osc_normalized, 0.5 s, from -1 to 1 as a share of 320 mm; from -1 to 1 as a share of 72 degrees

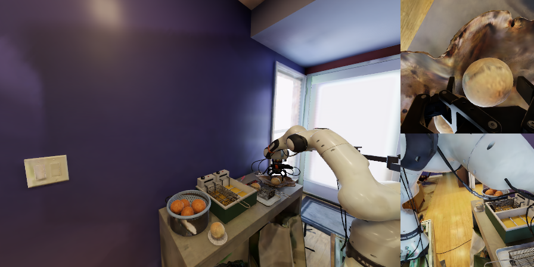R 450 -560 65, -3 1 -100, 92 40 -2, 88. Camera 135 714 637, 70 -70 -12, -71 -71 -1

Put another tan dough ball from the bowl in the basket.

[-0.001, 0.001, -0.027, 0.001, 0.005, 0.004, -1.00]
